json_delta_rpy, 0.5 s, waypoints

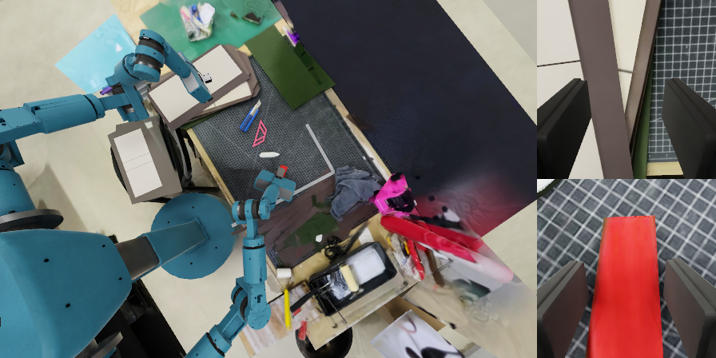R 640 -12 24, 41 29 -87, 59 -81 1, 43. L 556 401 123, 17 0 -99, -4 -100 0, 39. Camera 541 -86 878, 6 10 -99, 85 -53 0

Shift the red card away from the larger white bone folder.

{"right": {"position": {"x": -3.4, "y": -3.0, "z": 20.3}, "rotation": {"roll": 0.0, "pitch": -0.1, "yaw": 0.0}, "grip": 0.74}, "left": {"grip": 0.55}}
